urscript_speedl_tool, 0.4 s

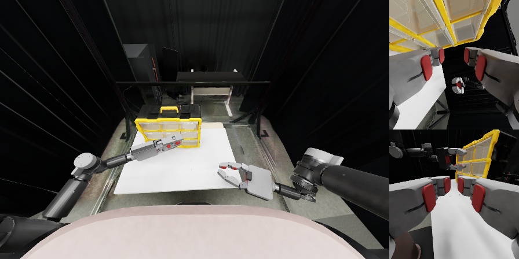R 144 617 245, -93 4 36, 36 0 93, 24. L -82 543 394, 89 8 45, 21 -95 -23, 57. Base. Camera 750, 0 75 66, 100 0 0

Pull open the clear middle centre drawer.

speedl(in_tool([0.000, 0.000, 0.000, 0.00, 0.00, 0.00]), a=5) # right
rq_move(196) # right
speedl(in_tool([0.000, 0.000, 0.000, 0.00, 0.00, 0.00]), a=5) # left
rq_move(118) # left
set_base([0.001, 0.049, 0.000])
